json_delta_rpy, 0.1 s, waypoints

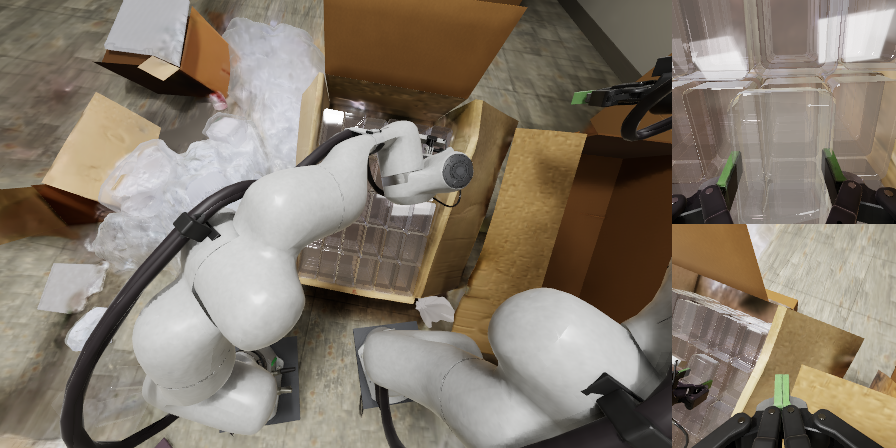R 467 -600 809, 74 17 -65, 22 -98 0, 0. L 519 -339 478, 56 -12 -82, -26 -96 -3, 73. Camera 74 -2 1110, 42 -10 -90, -12 -99 6

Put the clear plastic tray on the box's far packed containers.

{"right": {"position": {"x": -0.7, "y": -0.5, "z": -0.4}, "rotation": {"roll": 0.3, "pitch": -0.5, "yaw": -0.4}}, "left": {"position": {"x": 10.9, "y": -12.8, "z": -15.4}, "rotation": {"roll": -1.9, "pitch": 0.4, "yaw": -0.4}, "grip": 0.37}}
